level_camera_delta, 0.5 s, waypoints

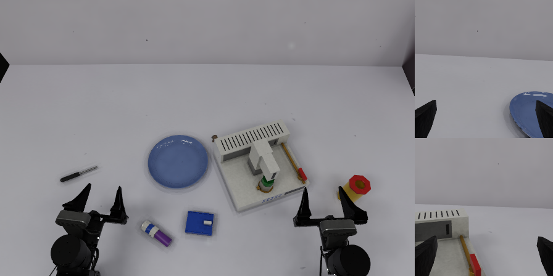R 296 728 277, -3 -8 100, 100 -2 3, 88. L -280 744 292, 14 0 99, 99 -9 -14, 88. Camera 877, 0 85 52, 100 1 0

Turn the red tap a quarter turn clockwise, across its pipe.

R499491511465499494438
